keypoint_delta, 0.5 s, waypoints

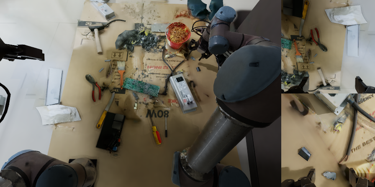R 338 715 561, -7 99 8, -84 -10 54, 67. L -354 359 277, -2 89 46, -100 -2 0, 88. Camera 779, 0 92 39, 100 0 0

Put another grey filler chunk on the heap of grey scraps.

R511489510502497562484500457
